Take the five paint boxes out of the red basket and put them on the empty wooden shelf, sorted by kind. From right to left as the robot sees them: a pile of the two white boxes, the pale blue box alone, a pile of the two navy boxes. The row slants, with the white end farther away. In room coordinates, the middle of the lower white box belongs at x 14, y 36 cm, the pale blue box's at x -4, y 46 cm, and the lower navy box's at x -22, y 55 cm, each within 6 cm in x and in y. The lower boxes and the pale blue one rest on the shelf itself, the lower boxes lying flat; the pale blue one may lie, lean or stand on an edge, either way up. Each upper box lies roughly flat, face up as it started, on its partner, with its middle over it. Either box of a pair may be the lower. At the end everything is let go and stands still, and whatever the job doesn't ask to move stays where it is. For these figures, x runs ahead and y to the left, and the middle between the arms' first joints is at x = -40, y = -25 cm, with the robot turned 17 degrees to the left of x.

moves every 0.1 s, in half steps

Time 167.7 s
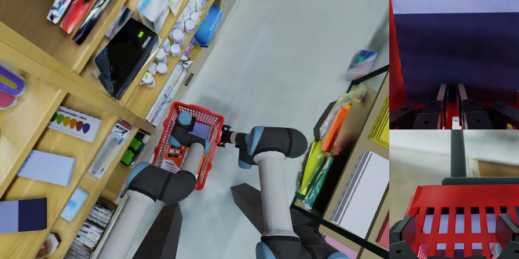C584 R532867282439577519469499405073 L473873300484599504472499404010

L500500500500500500500
L500500500
L496502500
hold
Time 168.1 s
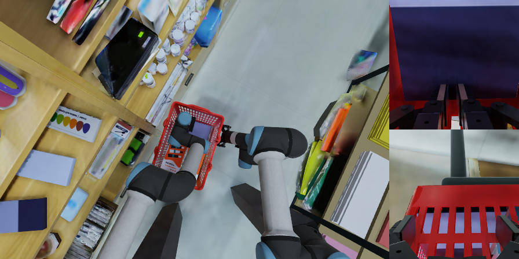C584 R532867282439577519469499405073 L472873300483599504472499404010

L497492499
L504486500
L507480500
L509476504
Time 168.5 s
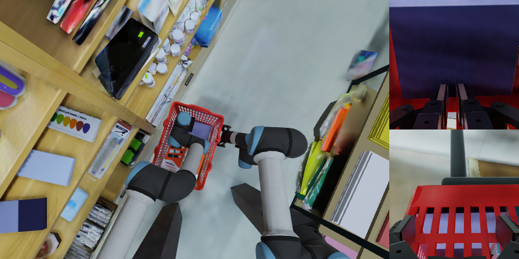C584 R532867282439577519469499405073 L472872300483599503472498404010

L507480505
L506486506
L507492508
L507492508
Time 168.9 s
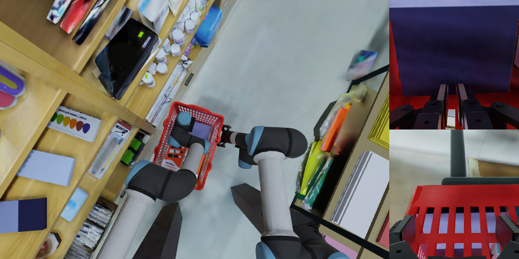C584 R532867282439577519469499405073 L472871300483599503472498404010

L507492508
L505494504
L502496503
hold
